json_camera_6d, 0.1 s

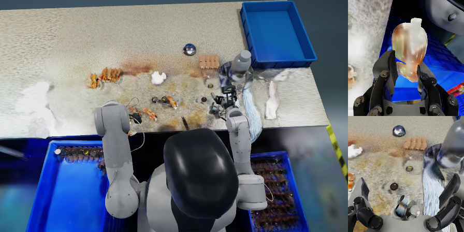R 277 -146 1154, -18 -77 62, 98 -16 9, 126. L -288 115 1199, 8 58 81, 44 71 -55, 29. Camera 1202, -1 -41 -91
{"right": {"position": [0.277, -0.146, 1.154], "rotation": [-0.024, -0.622, -0.782, 0.983, -0.156, 0.094], "gripper": 0.126}, "left": {"position": [-0.288, 0.115, 1.199], "rotation": [0.892, -0.408, 0.196, 0.444, 0.709, -0.548], "gripper": 0.029}}

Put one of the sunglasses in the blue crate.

{"right": {"position": [0.277, -0.146, 1.154], "rotation": [-0.024, -0.622, -0.782, 0.983, -0.156, 0.094], "gripper": 0.126}, "left": {"position": [-0.317, 0.140, 1.191], "rotation": [0.830, -0.492, 0.262, 0.552, 0.658, -0.512], "gripper": 0.022}}
